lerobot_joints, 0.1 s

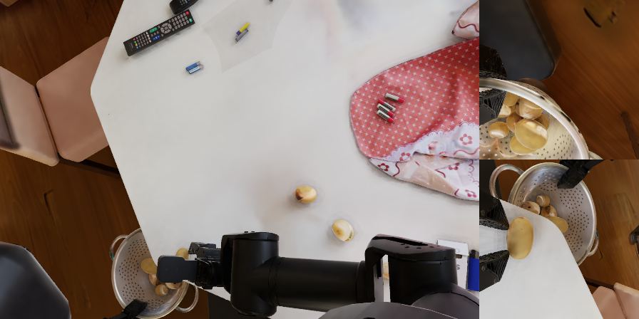R joints -12 -23 84 -100 -12 37 -3, 115 143 19, 11 63 -76, 99 -17 0, 28. L joints 51 27 2 -79 98 19 -3, 2 324 -78, 38 -23 -90, 85 -29 43, 12. Camera 130 -228 915, 23 24 -94, -9 -96 -26
{"right_j1.pos": -12.5, "right_j2.pos": -22.7, "right_j3.pos": 84.2, "right_j4.pos": -99.6, "right_j5.pos": -12.2, "right_j6.pos": 36.8, "right_j7.pos": -2.7, "right_grip.pos": 29, "left_j1.pos": 50.7, "left_j2.pos": 26.6, "left_j3.pos": 1.7, "left_j4.pos": -79.4, "left_j5.pos": 98.5, "left_j6.pos": 19.0, "left_j7.pos": -3.1, "left_grip.pos": 13}

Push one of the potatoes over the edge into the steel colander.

{"right_j1.pos": -13.4, "right_j2.pos": -17.1, "right_j3.pos": 83.8, "right_j4.pos": -95.7, "right_j5.pos": -12.3, "right_j6.pos": 38.1, "right_j7.pos": -2.6, "right_grip.pos": 29, "left_j1.pos": 50.7, "left_j2.pos": 26.6, "left_j3.pos": 1.7, "left_j4.pos": -79.4, "left_j5.pos": 98.5, "left_j6.pos": 19.0, "left_j7.pos": -3.1, "left_grip.pos": 0}
